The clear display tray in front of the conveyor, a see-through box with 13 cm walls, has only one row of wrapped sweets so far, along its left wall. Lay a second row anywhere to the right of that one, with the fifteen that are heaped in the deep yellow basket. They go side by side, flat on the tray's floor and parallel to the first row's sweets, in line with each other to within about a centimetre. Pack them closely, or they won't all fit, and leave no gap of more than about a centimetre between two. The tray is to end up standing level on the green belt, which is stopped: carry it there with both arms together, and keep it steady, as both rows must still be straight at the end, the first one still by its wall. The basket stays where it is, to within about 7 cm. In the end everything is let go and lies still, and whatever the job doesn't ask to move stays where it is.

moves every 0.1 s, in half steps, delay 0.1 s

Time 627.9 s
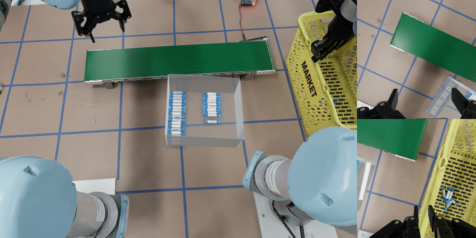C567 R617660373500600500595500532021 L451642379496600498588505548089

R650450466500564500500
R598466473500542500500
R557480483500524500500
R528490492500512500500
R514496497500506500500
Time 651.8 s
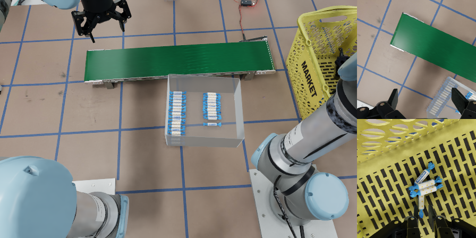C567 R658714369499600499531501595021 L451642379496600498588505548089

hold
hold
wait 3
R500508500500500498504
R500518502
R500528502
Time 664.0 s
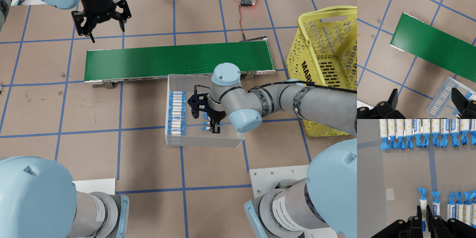C567 R535724337499599485504515599011 L451642379496600498588505548089

R506500508
R510500501
R508498496
R506498496
R504496498
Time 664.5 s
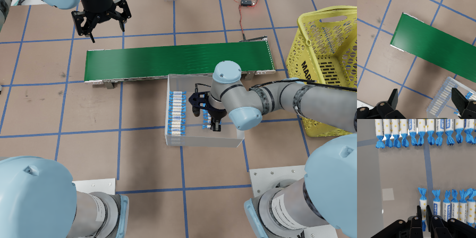C567 R536724339499599485504515599011 L451642379496600498588505548089

R502498498500500500514
R502498498500500500510
R502498498500500500510
R500498500500500500510
R500488500500500500506
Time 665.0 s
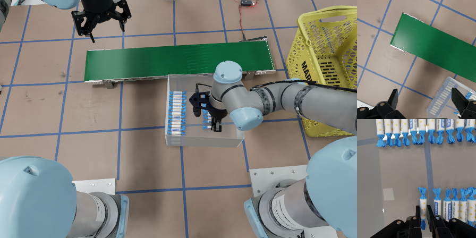C567 R537723339499599485504515599019 L451642379496600498588505548089

R500476500
R500466500
R498470502
R498478502
R498488502
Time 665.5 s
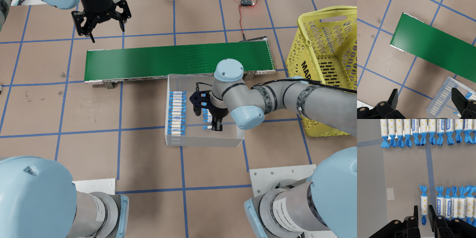C567 R537720338499599485504515599021 L451642379496600498588505548089

R498492502
R498496502
hold
hold
hold
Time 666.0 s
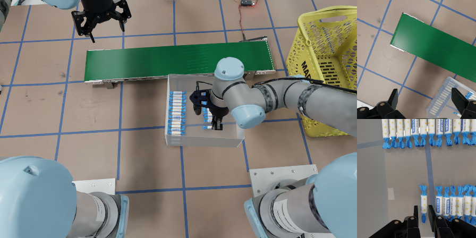C567 R536719338499599485504515599021 L451642379496600498588505548089

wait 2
R500488504
R497454510
R497404516
R497352516
R500318508
R504310498
R507336490
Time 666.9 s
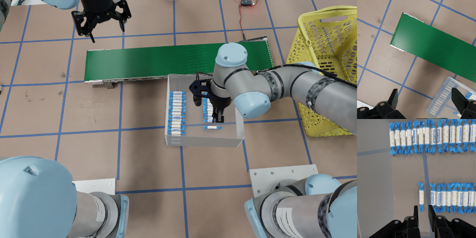C567 R536704341499599485504515599021 L451642379496600498588505548089

R507384488
R505428490
R504462494
R502482498
R502492500
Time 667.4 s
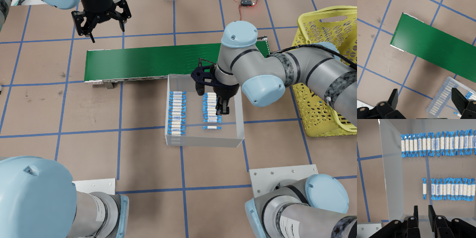C567 R536687339499599486504514599021 L451642379496600498588505548089

hold
hold
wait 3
R508498508502504500500
R526490529502518498500
R557476561504538498500
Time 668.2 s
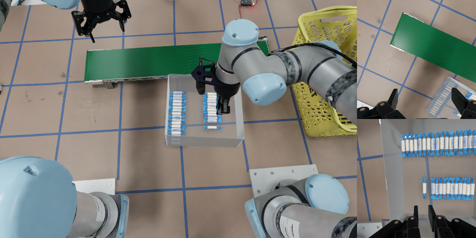C567 R537686340499599486505514599021 L451642379496600498588505548089

R599460597504564496500
R646444626506590494500
R693430644508612492500
R662442615506592494500
R696432613506604492500
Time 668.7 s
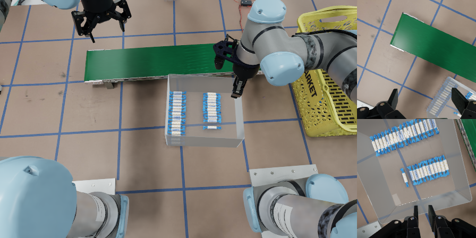C567 R553680355497599489539511591021 L451642379496600498588505548089

R727424604506614492500
R688438578504592494500
R721430570506606492500
R744424553506612492500
R698440537504590492500
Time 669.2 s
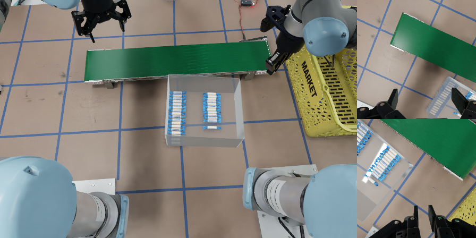C567 R583670369496600494581507559021 L451642379496600498588505548089

R717434522504598492500
R718434504504598492500
R719432490504598492500
R697438480504590494500
R653452478504570496500
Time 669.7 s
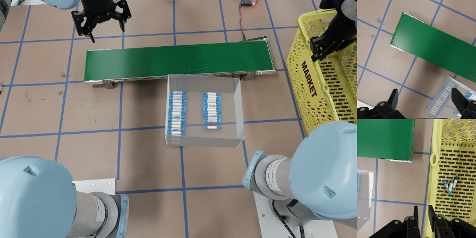C567 R616660373498600498599502511021 L451642379496600498588505548089

R601468481502546496500
R559482487502528498500
R530490494500514498500
R514496497500508500500
R506498498
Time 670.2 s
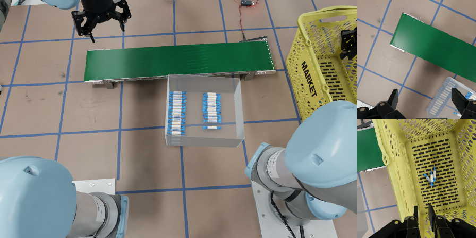C567 R632655370500600500599500487021 L451642379496600498588505548089

hold
hold
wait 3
R510526507498498500500
R535590516488500501500
R565680521478500503500
